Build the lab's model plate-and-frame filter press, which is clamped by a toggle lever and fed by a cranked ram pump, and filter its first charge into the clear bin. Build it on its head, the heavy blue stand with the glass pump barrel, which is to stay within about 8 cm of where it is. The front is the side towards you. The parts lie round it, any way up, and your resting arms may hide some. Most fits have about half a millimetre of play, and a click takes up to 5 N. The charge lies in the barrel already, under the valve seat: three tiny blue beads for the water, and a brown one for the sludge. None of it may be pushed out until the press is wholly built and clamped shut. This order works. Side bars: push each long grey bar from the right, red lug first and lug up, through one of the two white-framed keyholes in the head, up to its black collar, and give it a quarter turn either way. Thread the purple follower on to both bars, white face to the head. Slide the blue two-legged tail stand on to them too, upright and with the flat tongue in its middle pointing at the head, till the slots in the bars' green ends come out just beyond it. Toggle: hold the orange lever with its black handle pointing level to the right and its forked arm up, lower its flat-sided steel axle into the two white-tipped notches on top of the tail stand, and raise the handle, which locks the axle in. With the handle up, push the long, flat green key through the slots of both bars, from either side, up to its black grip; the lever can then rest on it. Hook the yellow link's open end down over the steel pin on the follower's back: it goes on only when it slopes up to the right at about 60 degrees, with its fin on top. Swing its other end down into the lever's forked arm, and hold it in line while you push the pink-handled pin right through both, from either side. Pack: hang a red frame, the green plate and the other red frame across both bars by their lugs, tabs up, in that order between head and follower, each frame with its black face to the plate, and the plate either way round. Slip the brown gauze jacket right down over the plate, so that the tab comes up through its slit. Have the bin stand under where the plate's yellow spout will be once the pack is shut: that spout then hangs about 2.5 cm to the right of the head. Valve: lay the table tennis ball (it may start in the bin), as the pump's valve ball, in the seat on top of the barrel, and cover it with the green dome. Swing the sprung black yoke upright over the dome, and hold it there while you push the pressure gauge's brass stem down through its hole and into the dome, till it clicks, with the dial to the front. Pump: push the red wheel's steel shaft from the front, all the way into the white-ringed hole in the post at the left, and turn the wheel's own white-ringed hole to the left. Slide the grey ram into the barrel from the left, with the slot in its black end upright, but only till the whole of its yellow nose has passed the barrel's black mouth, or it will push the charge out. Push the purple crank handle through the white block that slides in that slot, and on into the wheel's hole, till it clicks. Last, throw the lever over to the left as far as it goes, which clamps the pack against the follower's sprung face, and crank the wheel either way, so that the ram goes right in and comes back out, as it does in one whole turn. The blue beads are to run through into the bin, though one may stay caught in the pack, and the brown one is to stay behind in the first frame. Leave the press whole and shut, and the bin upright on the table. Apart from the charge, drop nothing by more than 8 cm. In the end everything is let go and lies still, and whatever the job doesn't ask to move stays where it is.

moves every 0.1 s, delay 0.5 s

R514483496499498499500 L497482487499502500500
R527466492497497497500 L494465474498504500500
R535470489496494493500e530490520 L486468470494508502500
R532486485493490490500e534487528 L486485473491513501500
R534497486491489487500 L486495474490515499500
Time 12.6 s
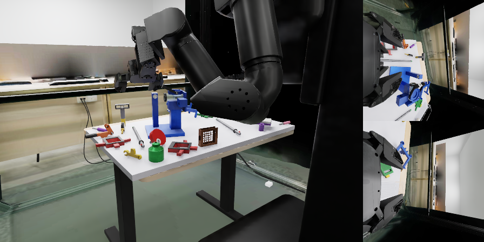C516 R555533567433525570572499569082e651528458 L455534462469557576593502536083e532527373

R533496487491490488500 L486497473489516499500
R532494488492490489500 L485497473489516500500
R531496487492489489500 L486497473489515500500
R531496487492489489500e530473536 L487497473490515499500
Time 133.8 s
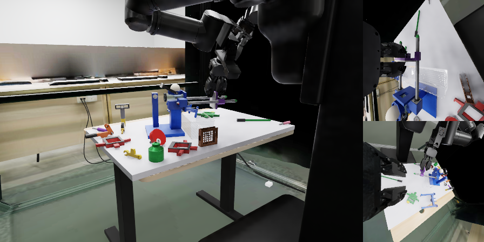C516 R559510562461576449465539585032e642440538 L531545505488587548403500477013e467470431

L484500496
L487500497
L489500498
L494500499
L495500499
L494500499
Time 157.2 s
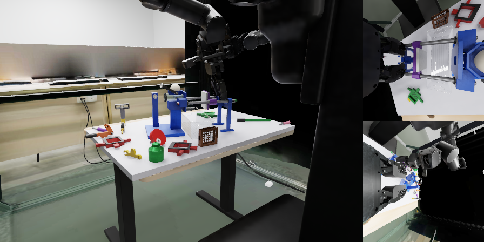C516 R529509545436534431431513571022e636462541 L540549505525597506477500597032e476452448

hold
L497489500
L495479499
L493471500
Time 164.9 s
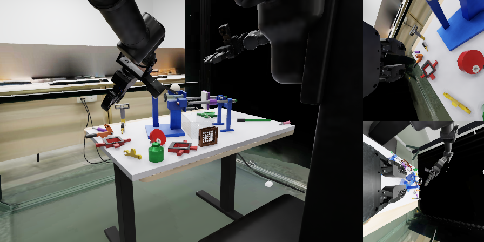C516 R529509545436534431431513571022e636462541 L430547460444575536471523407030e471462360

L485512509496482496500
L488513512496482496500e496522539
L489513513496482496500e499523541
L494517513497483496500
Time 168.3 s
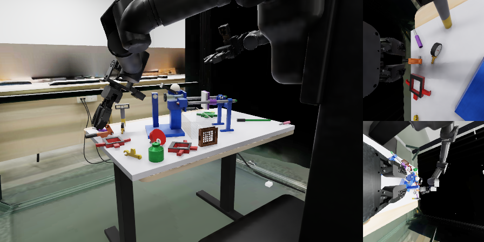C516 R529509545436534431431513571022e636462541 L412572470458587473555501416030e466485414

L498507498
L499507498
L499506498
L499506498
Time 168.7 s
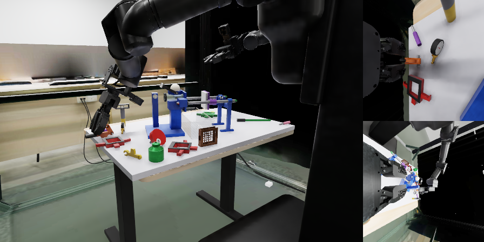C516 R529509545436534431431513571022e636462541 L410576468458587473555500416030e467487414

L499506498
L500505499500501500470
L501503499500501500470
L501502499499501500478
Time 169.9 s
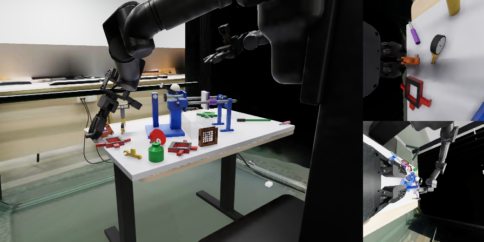C516 R529509545436534431431513571022e636462541 L408580467458586473554500416015e468488415

L501501499
L501501499
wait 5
R505514502504498497500 L501490500500502500490
R511529504507496494500 L501480501501503501490
R514536505508495492500 L499472503502504502490
R509523504504497495500 L497479504502502502490
R509523503504497495500 L499479505502505503490
R512530504506496493500 L501474507503509504490
R514537504507495491500 L501468509505512505490
R509523503504497494500 L499479506504507503490
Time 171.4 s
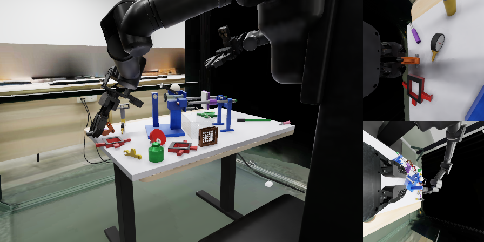C516 R531516546440542431428511569022e634462541 L410576467457586474552500414015e466487412

R509523503505497495500 L501480505503507503490
R513531505507496493500 L502475508504510504490
R515537505507495492500 L502469509505512505490
R509524503504497495500 L500480505503507504490
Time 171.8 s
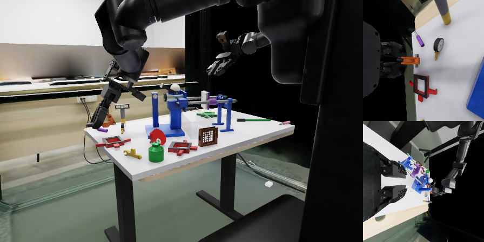C516 R535526548448552432426512566022e631463541 L411567469451585482543505410015e464483406

R510524503504497495500 L501481506503507503490
R513530504507496493500 L504478508504510504490
R515537504508495491500 L504472508505511505490
R509523502504497495500 L502482505503507503490
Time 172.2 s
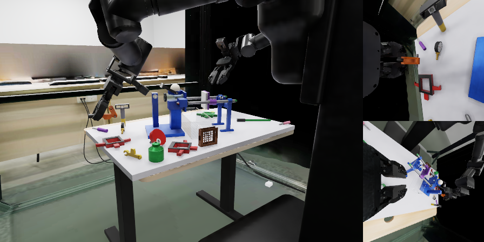C516 R539537550457562435423512562022e628465541 L412559471446584492531511406015e462479398

R509523503504497495500 L502483506503507503490
R513531505506496493500 L504480508504510504490
R515537504508495492500 L506476508505512505490
R510523503505498495500 L503484505503507503490
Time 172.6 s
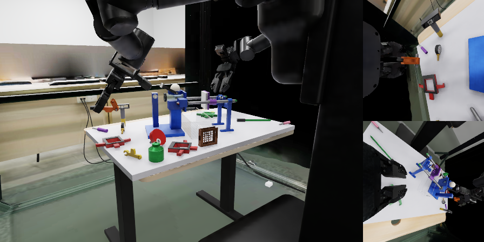C516 R544549552468573439420514558022e624467541 L414551474441581505516518403015e462475391

R504508501 L505481506504509504490
R501502500 L510474510506514506490
L513470510506517506490
L514472510506518506490
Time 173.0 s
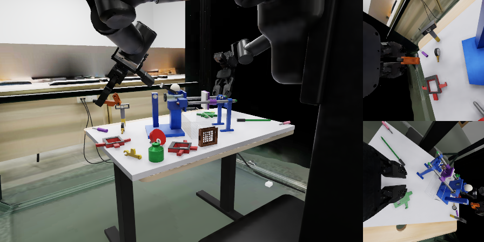C516 R547558553476579443418515555022e620469540 L416546476439578514504521402015e462472385

L514473510507518506490
L515475509506518506490
L517476509506518506490
L517477509506517506490
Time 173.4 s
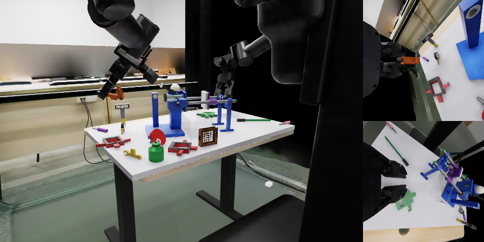C516 R549562553479581445418516555022e619470540 L421539479439574529486527405015e464469378

L518480509505517506490
L519481509505518506490
L520482509505518506490
L520484508505518506490
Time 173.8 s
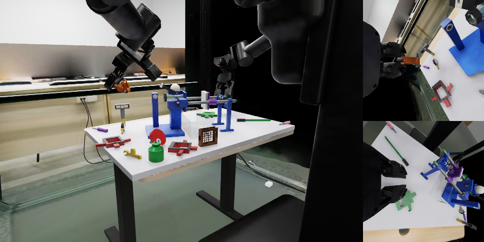C516 R549562553479581445418516555022e619470540 L428530483445566551460532414015e467464368

L522486508505518506490
L522488508504518506490
L522490507503517505490
L518492506503514505490
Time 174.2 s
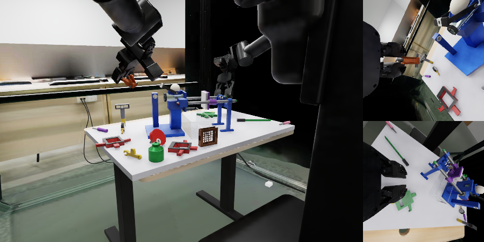C516 R549562553479581445418516555022e619470540 L437524486456558568437534430015e470460361

L513493505503511504490
L506496503501506502490e500494501
L504497502501504502490e499494501
L505496502501505503490
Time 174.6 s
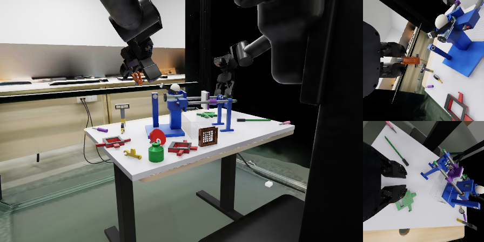C516 R549562553479581445418516555022e619470540 L448520490472551581419532452015e473458357

L506497502501506502490
L505495502501505502490
L503496502501503502490
L503496502501503502490
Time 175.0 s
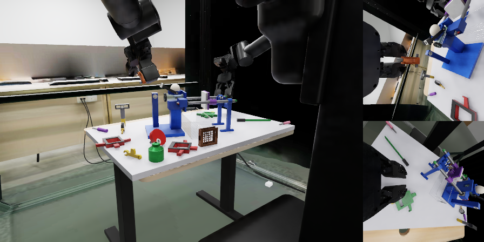C516 R549562553479581445418516555022e619470540 L453518492482548586411530464015e473457356

L504496503501504502490
L504496503501504502490
L501496502
L499497501
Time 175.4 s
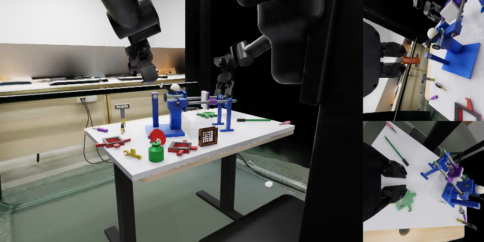C516 R549562553479581445418516555022e619470540 L456518492487547587409528471015e473456356

L498497501
L498497501
L498497501
L498497501
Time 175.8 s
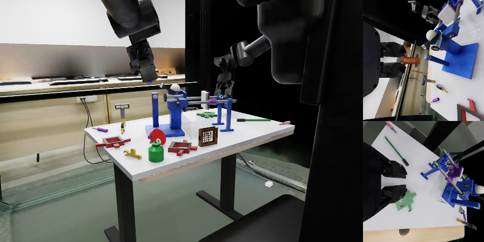C516 R549562553479581445418516555022e619470540 L459517493490546588407527476015e473456356

L498497501
L498498501
L499498501
L499498501
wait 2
L511496504501508502490
L523494507501516504490
L527493508501519505490
L526492508501518506490
L526492508501518506490
L528492509501519506490
L528493509501519506490
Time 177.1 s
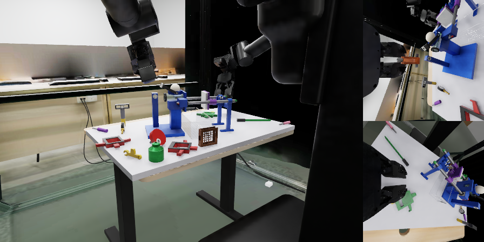C516 R549562553479581445418516555022e619470540 L462516493497545589405525484015e473456357

L528493509500518506490
L529494509499518507490
L530494509500519507490
L532496509500519507490
